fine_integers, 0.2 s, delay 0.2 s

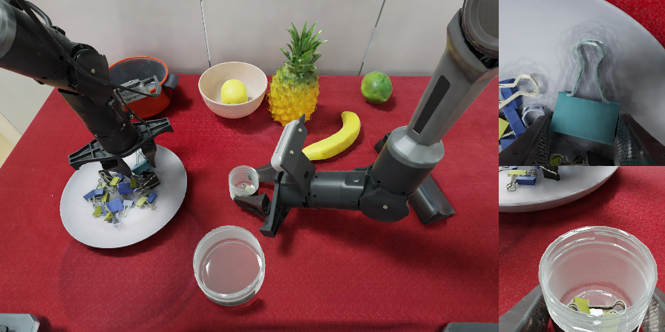R 265 -8 26, 30 85 -44, 94 -33 -1, 51. L 305 191 37, 9 -4 -100, 45 -89 7, 38. Camera -2 -22 458, 59 2 -81, 2 -100 -1
26536,-781,2582,-18334,-12856,-11388,5090,30463,19120,3700,29950,7210,1182,3825

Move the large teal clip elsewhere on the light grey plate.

26513,-774,2593,-18329,-12868,-11408,4686,31365,18828,3345,29817,7593,1457,3205
